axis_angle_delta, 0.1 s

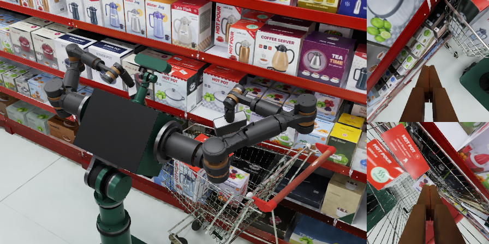R 548 -250 137, 45 15 -88, 68 -69 23, 0. L 549 250 136, 45 -14 -88, -68 -69 -24, 0. Base. Head 0 39. Camera -824 -909 1237, 69 46 -56, 56 -83 0

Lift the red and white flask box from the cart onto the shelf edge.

right position: 0.0 0.0 0.0
left position: 0.2 -1.9 -1.2; rotation: -0.11 0.33 0.94 3.3
base: 0.0 0.0 0.2
head: 0.0 0.1
